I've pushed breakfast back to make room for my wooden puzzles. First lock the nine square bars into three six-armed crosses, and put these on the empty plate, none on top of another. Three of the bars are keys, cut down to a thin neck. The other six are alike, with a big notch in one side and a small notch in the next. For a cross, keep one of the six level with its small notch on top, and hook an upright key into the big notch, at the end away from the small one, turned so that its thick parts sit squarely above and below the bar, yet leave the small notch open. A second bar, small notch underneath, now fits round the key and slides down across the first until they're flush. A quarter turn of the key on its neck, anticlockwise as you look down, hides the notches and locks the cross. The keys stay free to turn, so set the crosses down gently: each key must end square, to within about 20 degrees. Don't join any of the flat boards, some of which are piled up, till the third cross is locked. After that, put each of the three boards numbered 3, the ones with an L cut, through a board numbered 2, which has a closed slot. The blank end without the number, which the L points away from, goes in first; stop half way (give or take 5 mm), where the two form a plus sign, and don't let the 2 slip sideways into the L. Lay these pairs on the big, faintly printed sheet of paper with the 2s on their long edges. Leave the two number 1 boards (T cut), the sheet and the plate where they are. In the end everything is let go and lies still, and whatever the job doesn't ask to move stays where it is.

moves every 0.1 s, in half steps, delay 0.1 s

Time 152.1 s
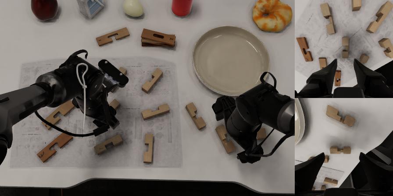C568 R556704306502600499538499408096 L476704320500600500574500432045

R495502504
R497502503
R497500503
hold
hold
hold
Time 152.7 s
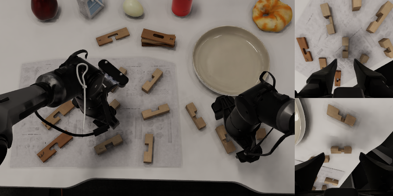C568 R555704307501600499537499407096 L476704320500600500574500432045

hold
R498516501 L499518498
R497526503 L497532499
R497528503 L497534497
R500528500 L495534498
R503526497 L495530498
R504526494 L495528498
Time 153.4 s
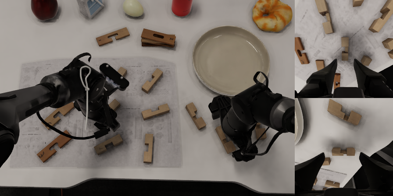C568 R554708308501600500537500407096 L476709319500600499573500432045

R506524492 L495524498
R506520492 L493520498
R506518492498500501488 L493520498500500500488
R506518492498500501488 L493522498500500500488
R506518492497498499494 L493520498501500502495
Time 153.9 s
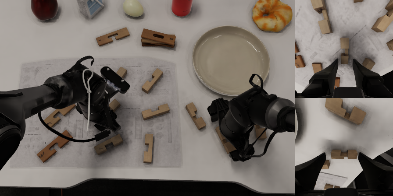C568 R554712308500600500537500407087 L476712319500600499573500432036

R506514492 L493514498
R507508491 L491510499
R508504493 L493506498
R507504491 L493506498
R507504491 L493506498
R507504491 L493506498
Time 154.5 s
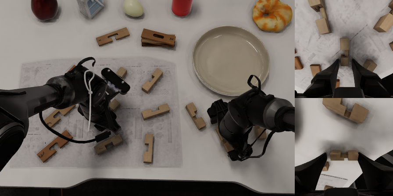C568 R554714308500600500537500407084 L476714319500600499573500432033

R504502494 L493504498
R503502497 L494502500
hold
hold
hold
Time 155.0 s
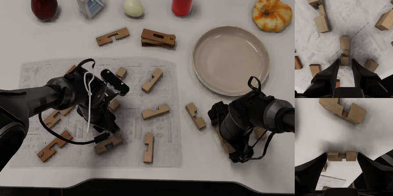C568 R554714307500600499538499407084 L475715319499600499573500432033

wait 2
L500500500500498500475
L500500500500500500475
L500500500500500500489
L500500500500500500491
L500500500500500500491
